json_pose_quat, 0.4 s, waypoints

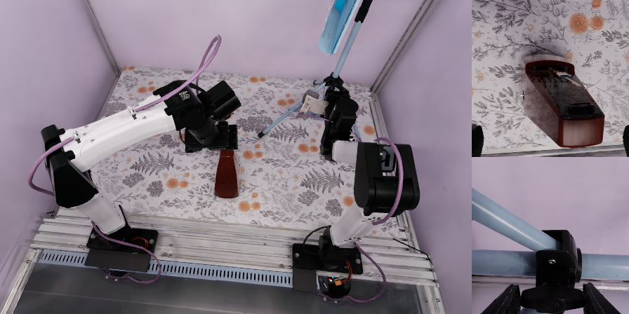R 486 -308 230, 100 -10 -1, 1 6 100, 36. L 230 44 224, 29 -17 -94, 6 -98 19, 89. Camera -182 -34 840, 53 3 -85, 9 -100 2
{"right": {"position": [0.486, -0.308, 0.230], "rotation": [0.536, 0.510, 0.493, 0.457], "gripper": 0.036}, "left": {"position": [0.230, 0.044, 0.224], "rotation": [0.091, 0.984, 0.044, 0.144], "gripper": 0.089}}

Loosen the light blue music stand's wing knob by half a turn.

{"right": {"position": [0.484, -0.306, 0.231], "rotation": [0.558, 0.495, 0.503, 0.436], "gripper": 0.025}, "left": {"position": [0.215, 0.027, 0.223], "rotation": [0.092, 0.991, 0.037, 0.086]}}
